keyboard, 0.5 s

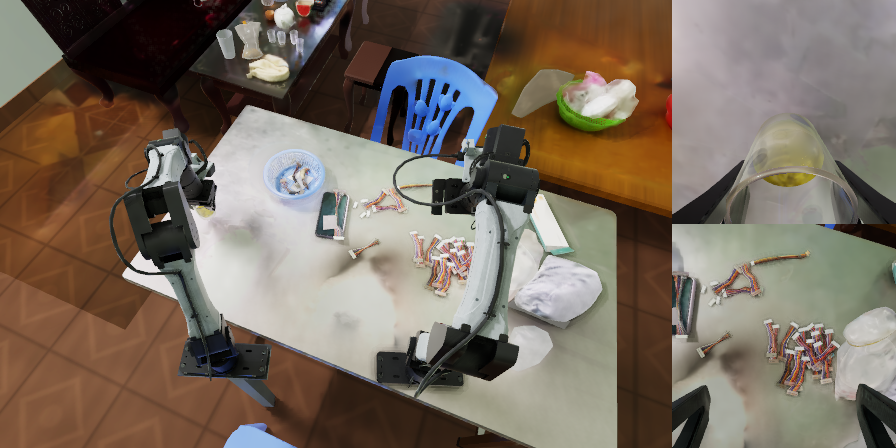R 262 645 448, 3 87 49, 100 -1 -6, 97. L -363 884 596, 2 100 8, 99 -2 -10, 54. Camera 956, 1 85 52, 100 -1 0

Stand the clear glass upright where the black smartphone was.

L> f1 s1 x6
